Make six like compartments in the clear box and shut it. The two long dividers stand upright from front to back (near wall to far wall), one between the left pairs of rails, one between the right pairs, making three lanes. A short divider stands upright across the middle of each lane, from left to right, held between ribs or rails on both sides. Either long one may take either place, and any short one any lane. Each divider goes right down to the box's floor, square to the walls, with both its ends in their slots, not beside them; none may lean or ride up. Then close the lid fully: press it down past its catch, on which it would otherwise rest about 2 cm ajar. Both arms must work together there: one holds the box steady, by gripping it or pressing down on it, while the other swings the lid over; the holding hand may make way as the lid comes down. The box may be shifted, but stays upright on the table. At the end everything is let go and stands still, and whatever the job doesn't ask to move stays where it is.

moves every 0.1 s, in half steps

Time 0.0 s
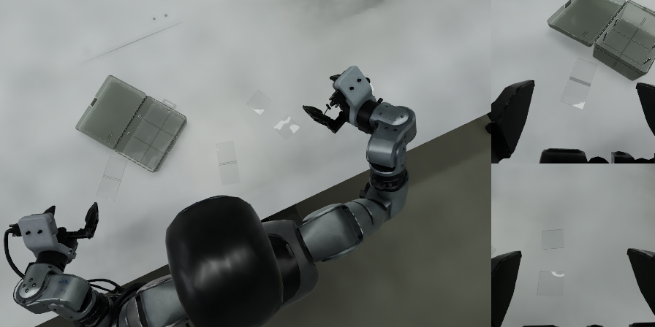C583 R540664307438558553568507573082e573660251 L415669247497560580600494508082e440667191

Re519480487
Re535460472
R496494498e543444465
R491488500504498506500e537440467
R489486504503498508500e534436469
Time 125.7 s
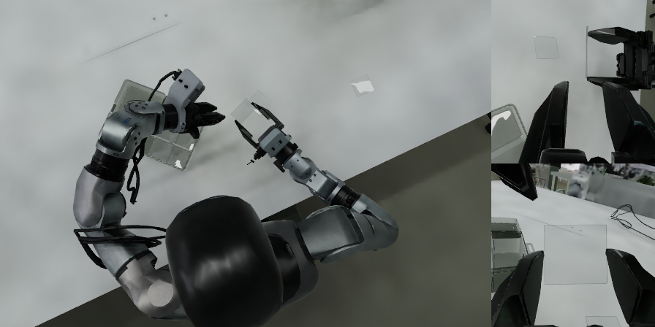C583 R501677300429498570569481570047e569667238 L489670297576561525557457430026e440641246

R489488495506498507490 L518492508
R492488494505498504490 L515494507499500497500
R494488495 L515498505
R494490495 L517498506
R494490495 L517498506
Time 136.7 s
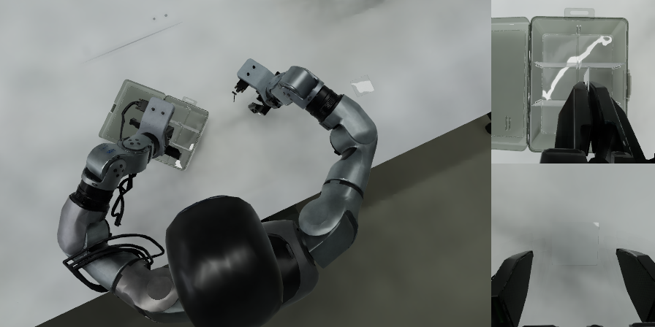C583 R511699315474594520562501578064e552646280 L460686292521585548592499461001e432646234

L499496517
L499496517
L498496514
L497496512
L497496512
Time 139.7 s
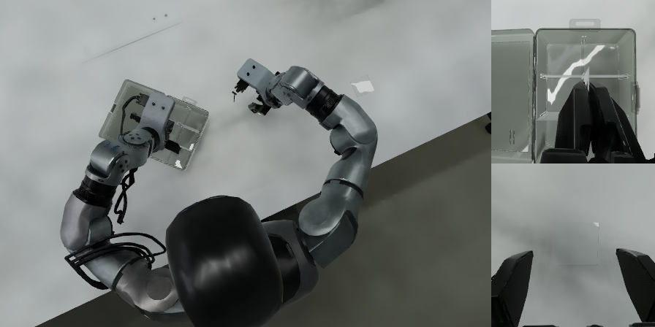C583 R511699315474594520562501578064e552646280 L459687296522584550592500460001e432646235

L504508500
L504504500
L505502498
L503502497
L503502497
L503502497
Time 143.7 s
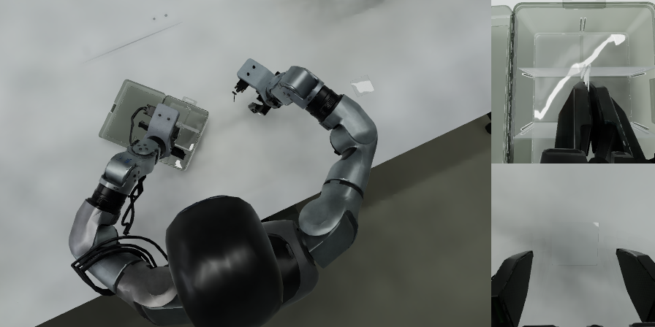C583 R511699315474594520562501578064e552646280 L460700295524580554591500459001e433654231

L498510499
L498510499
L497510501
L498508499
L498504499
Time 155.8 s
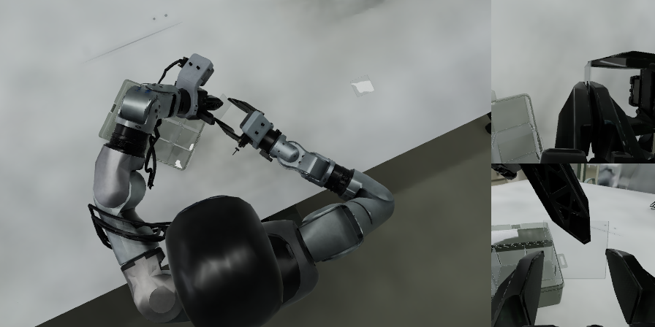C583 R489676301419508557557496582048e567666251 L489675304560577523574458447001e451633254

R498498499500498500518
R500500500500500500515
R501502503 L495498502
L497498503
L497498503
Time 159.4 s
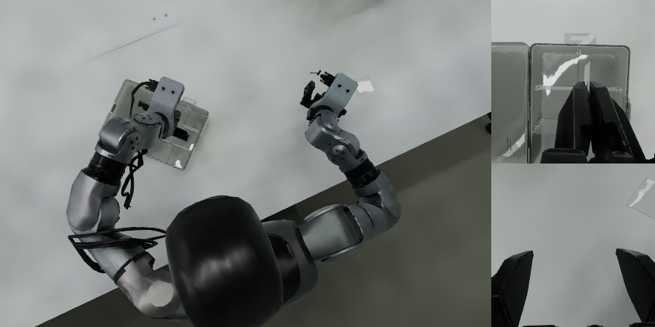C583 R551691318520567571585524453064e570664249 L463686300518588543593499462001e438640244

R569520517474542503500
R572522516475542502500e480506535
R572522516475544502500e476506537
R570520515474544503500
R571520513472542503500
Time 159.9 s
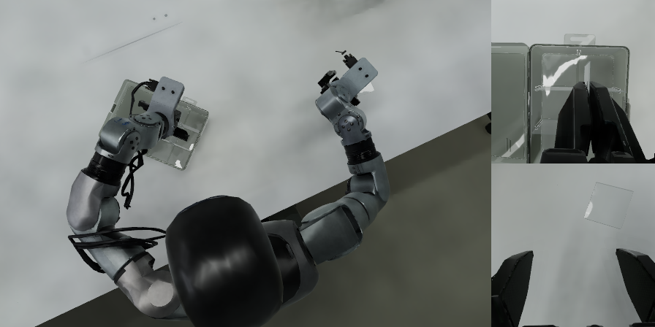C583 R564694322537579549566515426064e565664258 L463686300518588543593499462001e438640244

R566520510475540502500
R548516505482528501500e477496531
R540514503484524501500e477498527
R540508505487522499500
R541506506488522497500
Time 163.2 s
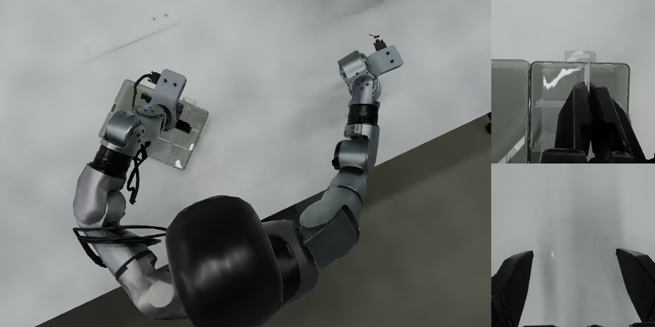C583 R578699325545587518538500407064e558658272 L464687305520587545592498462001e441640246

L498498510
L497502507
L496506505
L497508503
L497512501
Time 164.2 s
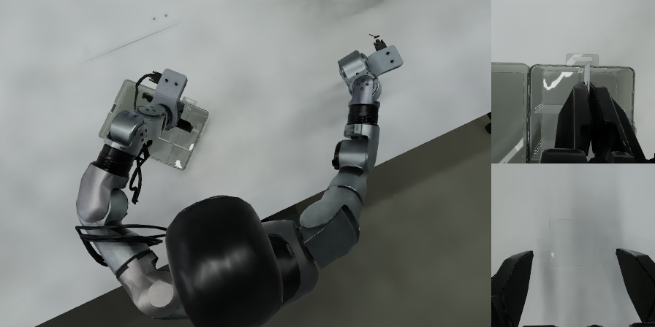C583 R578699325545587518538500407064e558658272 L464689306520587545593499462001e441641247

L496502500
L497502501
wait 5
L500500500
L500502500
L500504500
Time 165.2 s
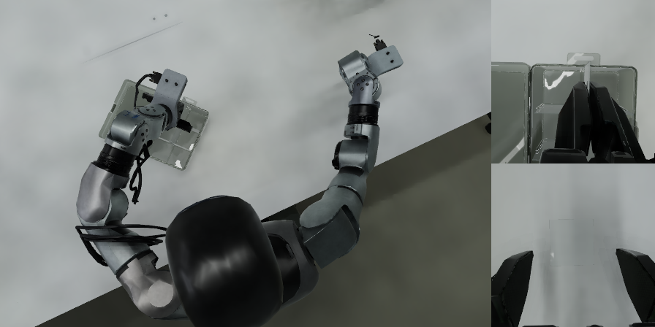C583 R578699325545587518538500407064e558658272 L464689306519587545593500462001e441641247

L498508499
L501508498
L501510498
L501510498
L501512498
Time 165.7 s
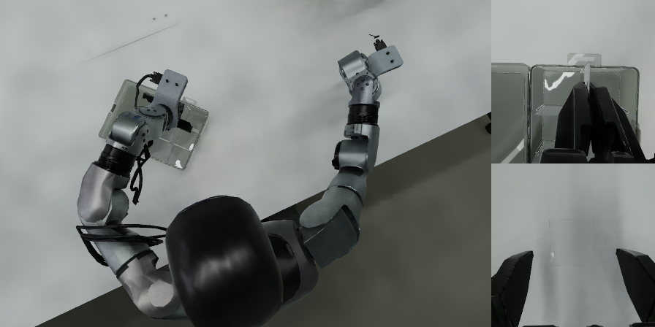C583 R578699325545587518538500407064e558658272 L464690306519587546592500462001e441641247

L502512496
L501510498
L499512497
L499514497
L500516496
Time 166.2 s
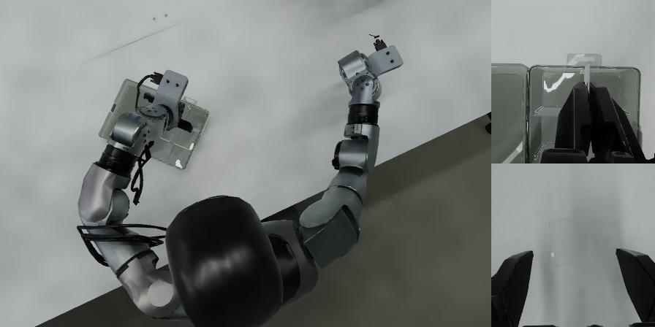C583 R578699325545587518538500407064e558658272 L464691307519586547592500462001e441642247

L498522495
L497522492
L500500500500500500499
L500500500
hold
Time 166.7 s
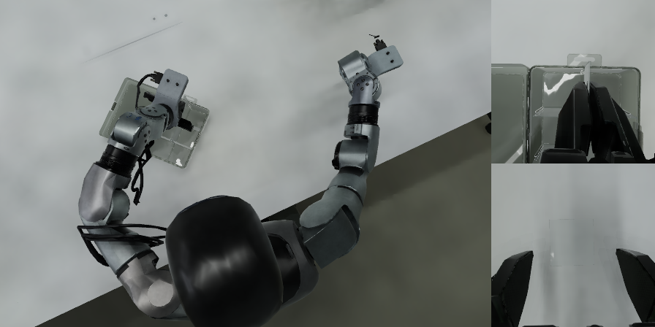C583 R578699325545587518538500407064e558658272 L464691308519586548592500462001e442642247

hold
hold
hold
L499498497
L501492498
L502484496
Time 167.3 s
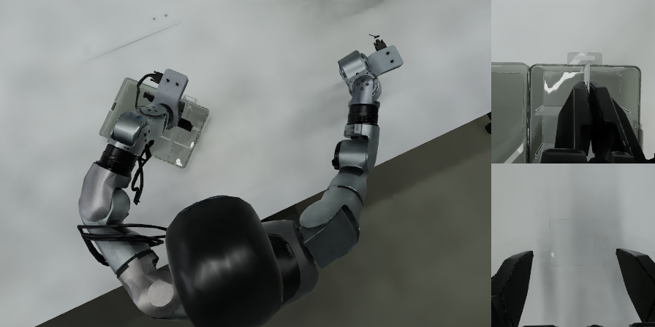C583 R578699325545587518538500407064e558658272 L464690307519586547592501462001e442642247

L502478496496498498499
L503482497
L503488499
L503500499
L503502499
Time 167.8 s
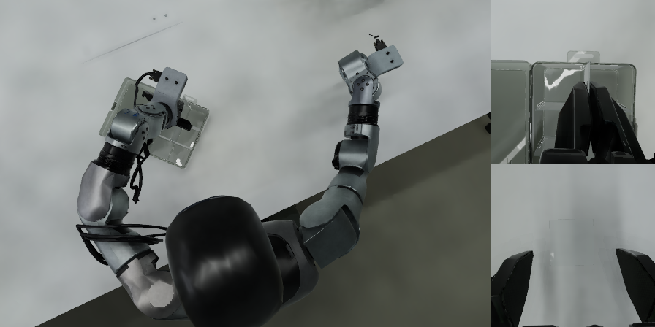C583 R578699325545587518538500407064e558658272 L464688307519587545593500462001e442640247

L504506502
L502508501
L501506503
hold
hold
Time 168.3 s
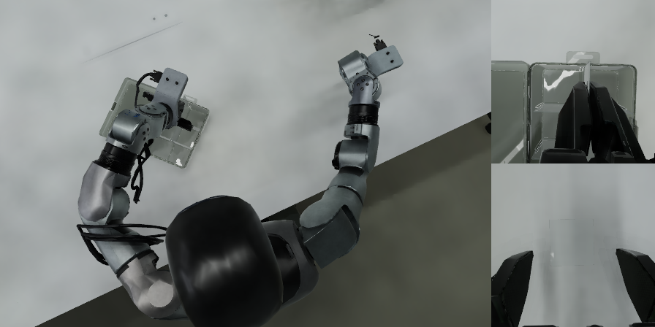C583 R578699325545587518538500407064e558658272 L464689307519587546593500462001e442641247

hold
hold
L500504500
L500504500
L500506500
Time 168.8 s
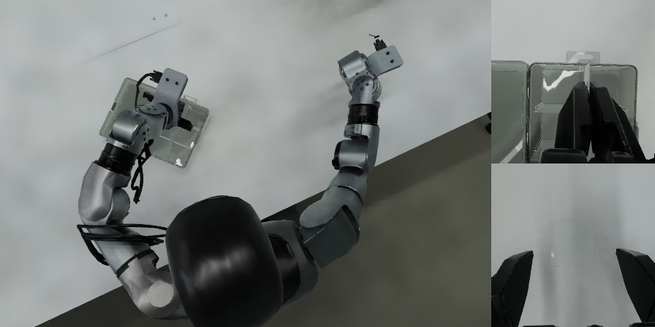C583 R578699325545587518538500407064e558658272 L464690307519587546593499462001e442641247

L500506500
L500508500
L500506500
L500506500
L501508498
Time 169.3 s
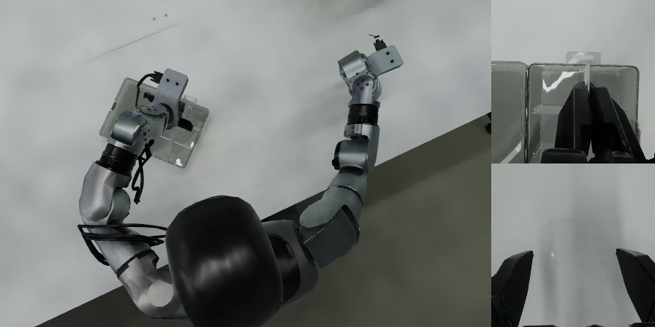C583 R578699325545587518538500407064e558658272 L464691307519586546593499462001e442642247

L499510497
L500500500
L500500500
hold
hold
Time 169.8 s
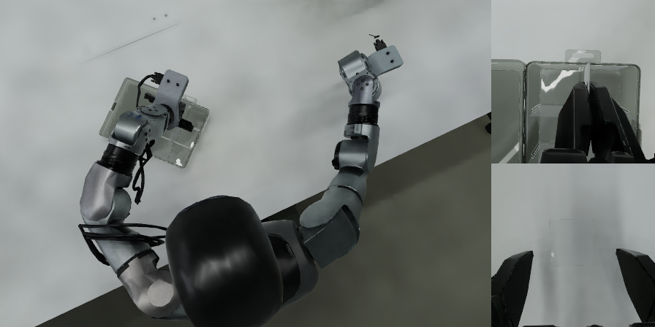C583 R578699325545587518538500407064e558658272 L464692307519587545593499463001e442642247

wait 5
L497500501
hold
L497500501
hold
hold
hold
hold
L497502501
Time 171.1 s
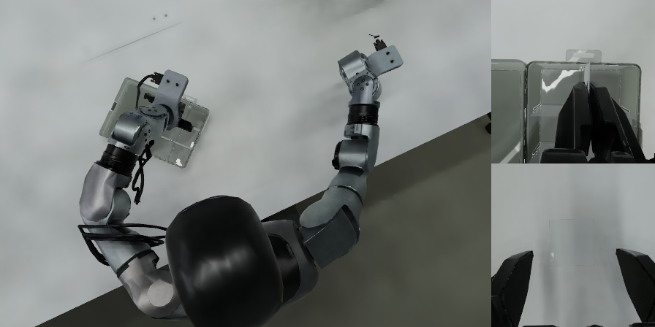C583 R578699325545587518538500407064e558658272 L464692307520587546593499462001e442642247

L497504501
L499504502
L500506500
L501508498
L503510499
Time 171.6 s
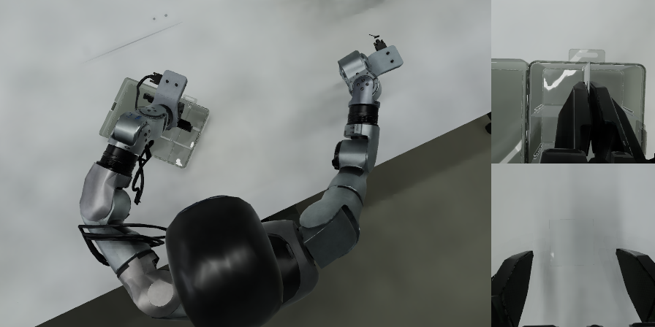C583 R578699325545587518538500407064e558658272 L463693307519587546593499463001e442643247

L503508499
L503508499
L503508499
L503508499
L503508499
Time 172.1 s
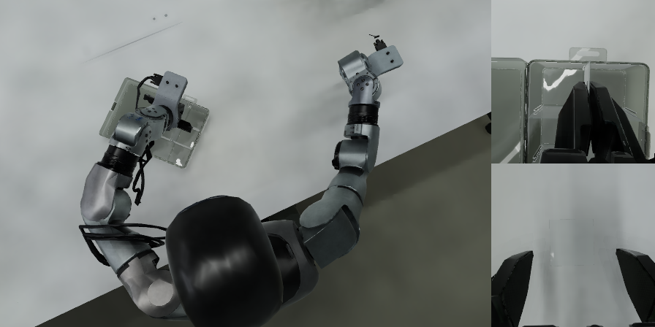C583 R578699325545587518538500407064e558658272 L463694307519587546593499463001e442643247

L504510500
L504510500
L503508499
L503508499
L503508499
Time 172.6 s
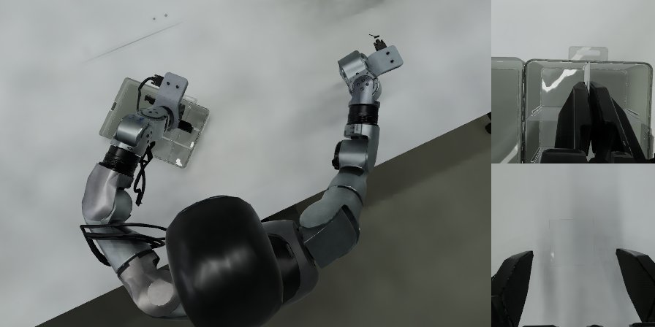C583 R578699325545587518538500407064e558658272 L463695307519587546593499463001e442644247

L503510499
L503512499
L503514499
L503514499
L503512497
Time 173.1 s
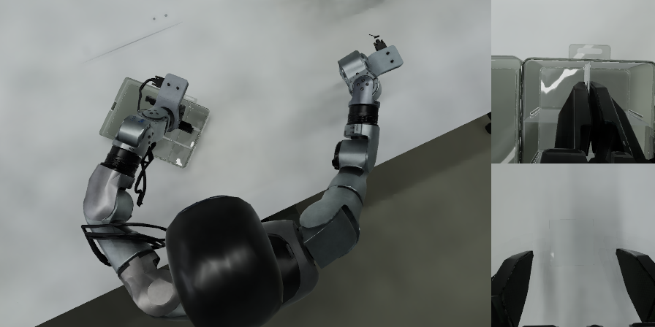C583 R578699325545587518538500407064e558658272 L463697307519586547593499463001e442645247

L503514497
L500500500500500500499
L500500500
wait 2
L503502499
L503504497
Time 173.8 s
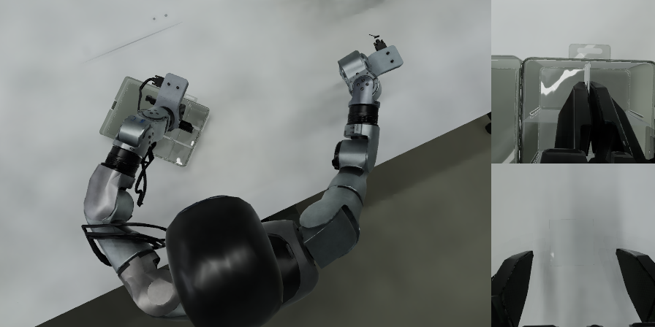C583 R578699325545587518538500407064e558658272 L463697308519586547593499463001e442645247

L503504497
L506504496
L506506496
L506508496
L506508496
L506508496
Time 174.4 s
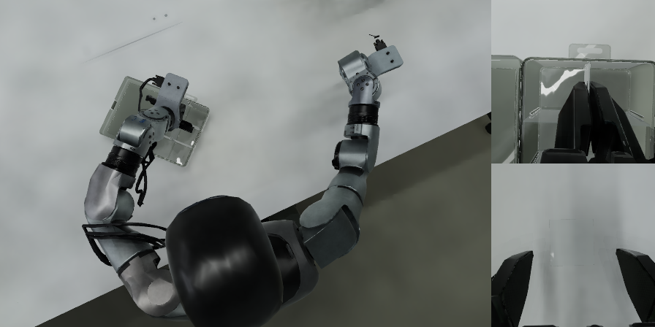C583 R578699325545587518538500407064e558658272 L463697308519586547593500463001e443645247

L506508496
L507508494
L505508494
L505508494
L504506495
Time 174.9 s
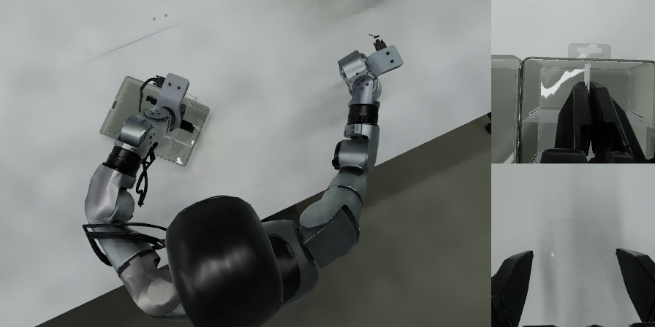C583 R578699325545587518538500407064e558658272 L464697308518586548593501463001e443646247

L503506495
L503506495
L503506495
L503504495
L503502495
L504498495
L504496495
L504494495
L503490497
L503490499
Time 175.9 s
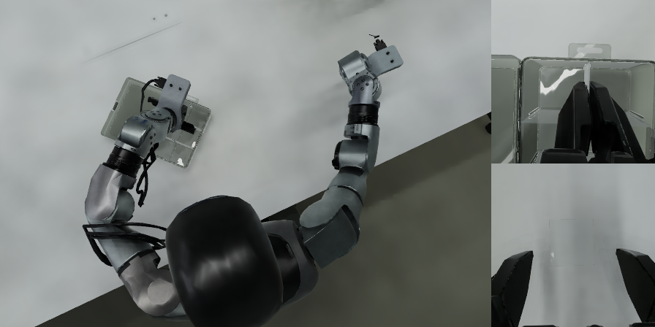C583 R578699325545587518538500407064e558658272 L464698307519586547593500463001e443646247

L499492502
L498490504
L498490504
L498492504
L498492504
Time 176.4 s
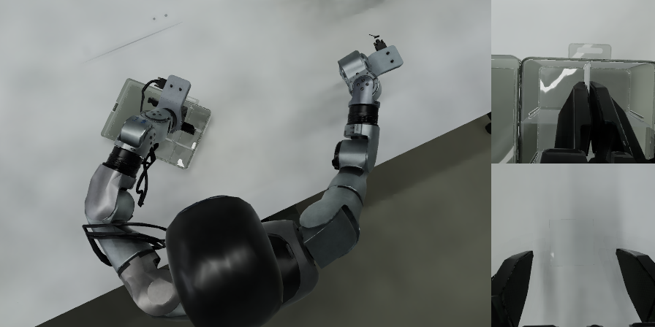C583 R578699325545587518538500407064e558658272 L464698307519587546593499463001e442646247

L499492506
L499492506
L499492506
L500494504
L500496504
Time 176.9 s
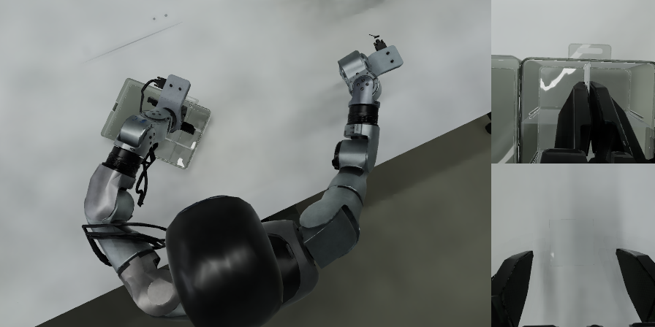C583 R578699325545587518538500407064e558658272 L464697307519587546593499463001e442645247

L501496503
hold
hold
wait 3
R493498501503494499500 L500502500
R486496502503488499500
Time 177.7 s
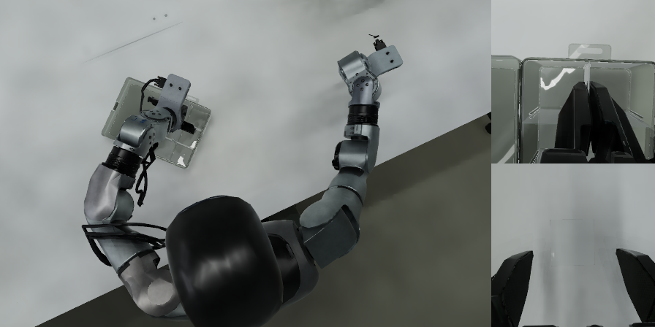C583 R578699326546587520539500408064e558659271 L465697307519586546593499463001e442645247

R468492503506474496500 L499506502
R453490502507464494500 L500508500
R442488502509458495500 L498508499
R438484505509456495500 L497510497
R439484503509454495500 L497510497
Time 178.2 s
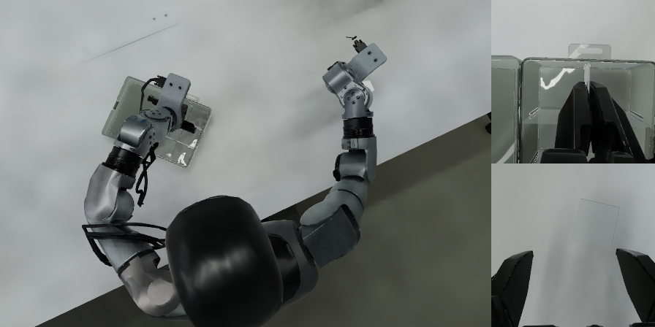C583 R568696326542583537563503422064e559663266 L465696308520586547593499463001e442645247

R437484502509454495500 L497510497
R437486502509454495500e497518483 L497510497
R436488501509454495500e495516487 L497510497
R442486502510456493460 L497510497
R449484501510458492460 L497508497
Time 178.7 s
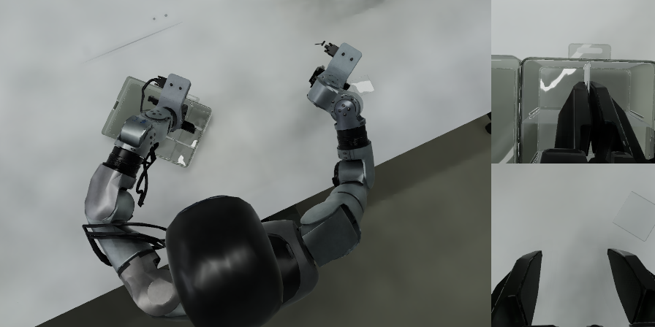C583 R554693327529579555585504448040e559665263 L465697308520586547593499463001e443646247

R443488500510456493460 L499506497
R443488500510456493470
R443486500508454493482
R444488498508454493500
R438490491509456495500
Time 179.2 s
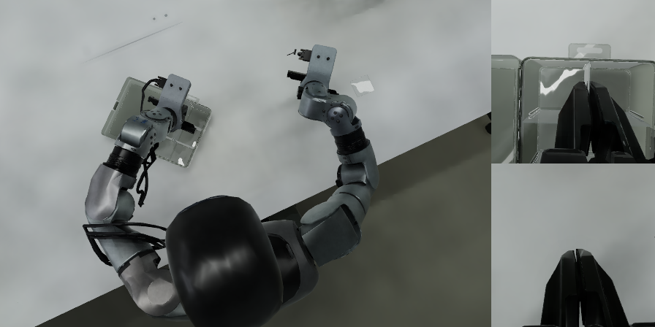C583 R541689327511573567598503481000e561664263 L465697308519586547593499463001e443646247

R432492484512458499500
R428496474511462505500
R426498464511464509500
R440498468509472509500
R440496468511474509500e491522476
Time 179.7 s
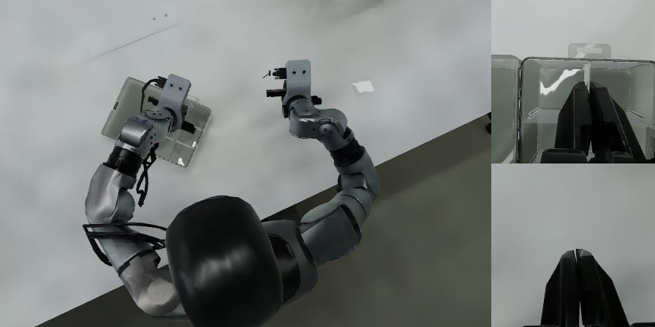C583 R526688322489567573599507509000e562666259 L465697308519586547593499463001e443646247

R434498465512474512500e489522475
R441500466510476511500
R440496468511476509500
R433498465510472511500
R439500465508474510500
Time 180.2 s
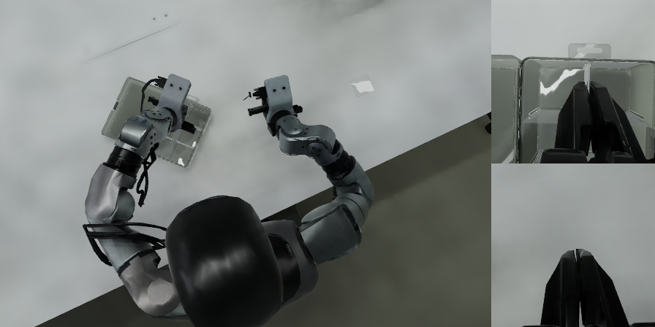C583 R512688314468560574594513530000e560670255 L465697308519586547593499463001e443646247

R437500464510474511500
R432498462509474513500
R437500464510476511500
R438500463510474511500
R433500460510472511500
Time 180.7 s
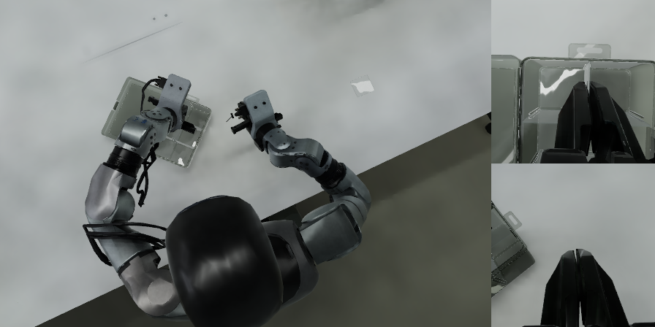C583 R498688307449551569585517550000e558672253 L465697308519586547593499463001e443646247

R438498463508476512500
R434502465508476512500
R432504471509474513500
R448506478507480508500
R460518495505490504500
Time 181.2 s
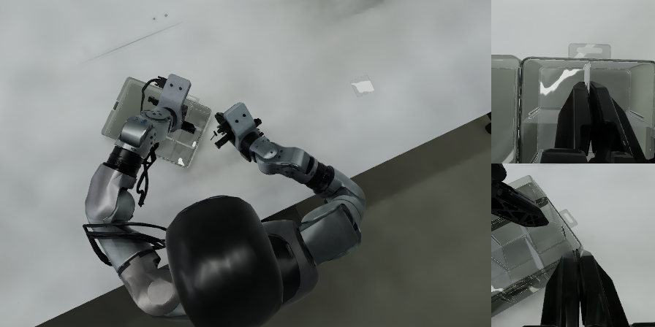C583 R485688300434543562573519565000e555673253 L465697308519586547593499463001e443646247

R464522506503496503500
R468526512501498503500
R478526510
R485522509
R489518506
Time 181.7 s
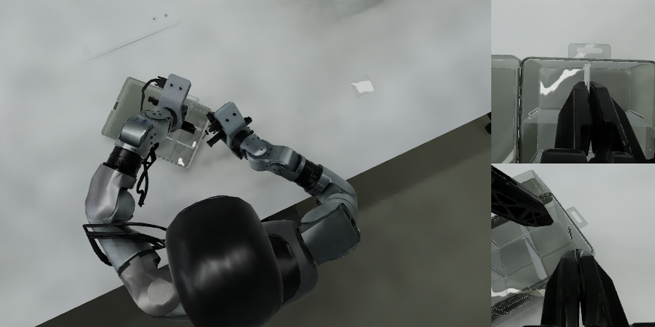C583 R480694303433542561572519567000e551675254 L465697308519586547593499463001e443646247

R491514505
R492512503
R493510501
R494510499
R495506497
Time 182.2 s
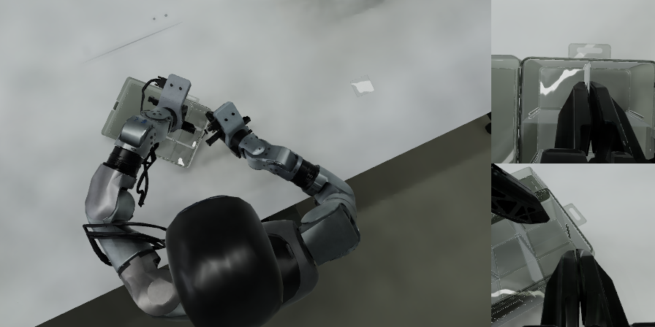C583 R479696304433541561572519567000e551675254 L465697308519586547593500463001e443646247

R497508497
R498510495
R498510495
R498510495
R501510494
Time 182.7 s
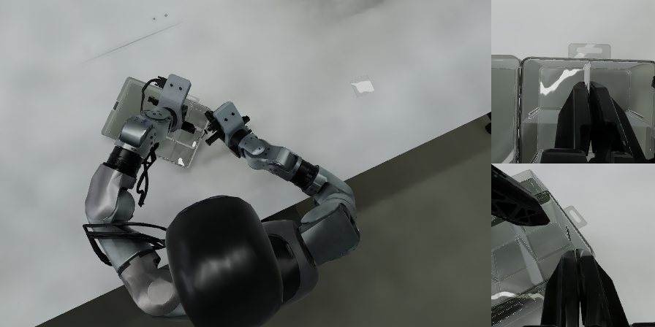C583 R479696304432540562572520567000e550675254 L465697308519586547593500463001e443646247

R501510494
R501510494
R501510494
R501510494
R502510496
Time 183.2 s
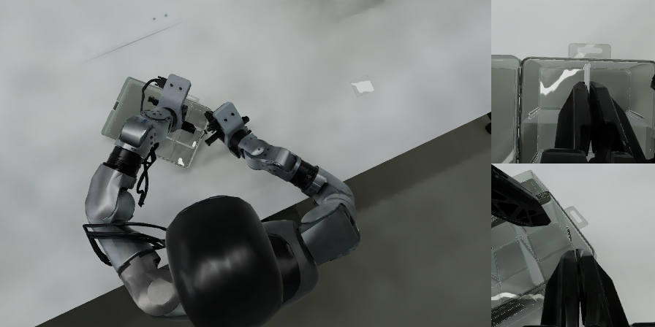C583 R478696304432540562572520566000e550675254 L465697308519586547593500463001e443646247

R502510496
R502508496
R502506496
R502506496 L500496500
R502506496 L501494498
R502506496 L500490500
R502506496 L502488501
